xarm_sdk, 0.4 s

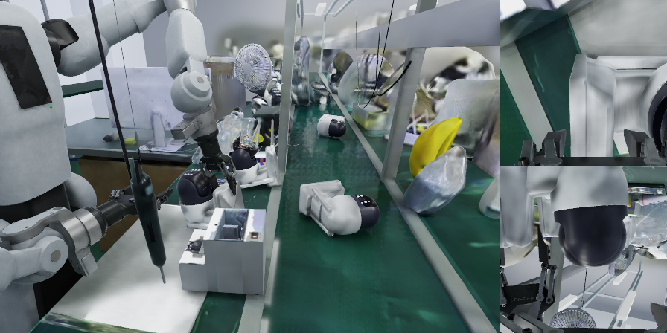R 263 119 186, 29 96 -1, -95 29 -9, 102. L 414 220 133, 23 11 -97, -92 35 -18, 56. Camera 610 -473 517, -16 91 -39, 98 18 0
right.set_servo_cartesian([263.1, 119.3, 186.1, -97.0, 85.1, -24.0])
right.set_gripper_position(850)
left.set_servo_cartesian([413.6, 220.1, 132.8, -169.3, 10.4, -108.6])
left.set_gripper_position(468)

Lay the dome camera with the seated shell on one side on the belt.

left.set_servo_cartesian([413.7, 210.6, 110.9, -168.8, 17.5, -107.2])
left.set_gripper_position(471)
